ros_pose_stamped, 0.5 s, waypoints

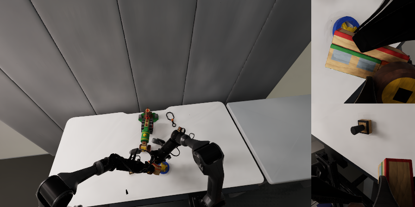R 236 -41 114, -27 64 -72, 0 -75 -67, 31. L 187 -17 162, -1 -76 -66, -24 -63 73, 51. Camera -75 -47 1007, 65 -4 -76, -9 -100 -3
right_pose: {position: {x: 0.2357, y: -0.0412, z: 0.1138}, orientation: {x: -0.925, y: -0.047, z: 0.128, w: 0.354}}
right_gripper: {position: 0.0310}
left_pose: {position: {x: 0.1869, y: -0.0166, z: 0.1617}, orientation: {x: 0.903, y: -0.112, z: 0.046, w: 0.413}}
left_gripper: {position: 0.0512}

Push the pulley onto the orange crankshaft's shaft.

right_pose: {position: {x: 0.2359, y: -0.0412, z: 0.1139}, orientation: {x: -0.925, y: -0.047, z: 0.128, w: 0.354}}
right_gripper: {position: 0.0000}
left_pose: {position: {x: 0.1840, y: -0.0179, z: 0.1572}, orientation: {x: 0.904, y: -0.114, z: 0.045, w: 0.411}}
left_gripper: {position: 0.0108}
